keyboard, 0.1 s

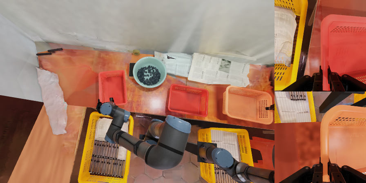R 964 988 144, -29 96 5, -94 -29 18, 12. L -202 1140 199, -2 97 26, -10 -26 96, 13. Camera 1231, 0 96 27, 100 0 0

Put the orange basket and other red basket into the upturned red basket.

R> x12 L> d1 r6 s1 x13
